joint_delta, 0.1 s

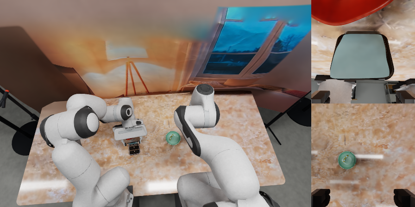R joints 1 -37 -1 -159 0 120 44, 329 -221 315, -2 1 -100, 2 -100 -1, 78. L joints 36 28 -43 -137 3 107 22, 295 130 101, -79 -10 -60, 13 -99 0, 77. Camera -99 -12 1235, 51 -1 -86, -5 -100 -2

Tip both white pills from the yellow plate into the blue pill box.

L518424470407487628516453
